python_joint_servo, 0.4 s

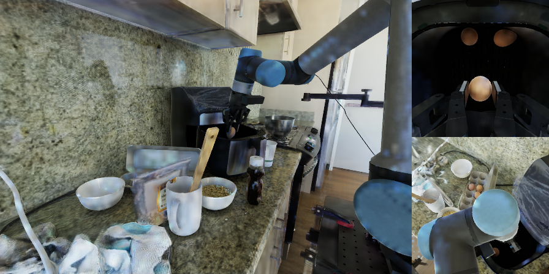R joints -215 -82 110 -133 -87 167, 550 -205 191, 24 -10 -97, 37 93 -1, 34. Camera 212 534 357, 52 -82 -25, -84 -54 1
arm.servo_j([-3.753, -1.425, 1.913, -2.320, -1.515, 2.917])
arm.gripper.move(0.034)

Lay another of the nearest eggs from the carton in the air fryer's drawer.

arm.servo_j([-3.752, -1.292, 1.970, -2.504, -1.516, 2.918])
arm.gripper.move(0.033)
